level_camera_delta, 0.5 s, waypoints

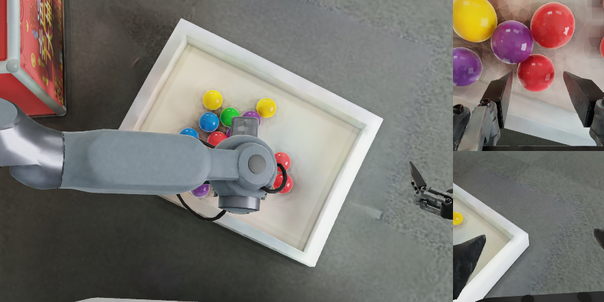R 340 947 174, -18 58 80, 97 -1 23, 101. L 24 1128 135, 0 100 0, 100 0 -7, 50. Camera 1188, 0 98 19, 100 0 0

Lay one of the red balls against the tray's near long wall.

L499514500500500500482
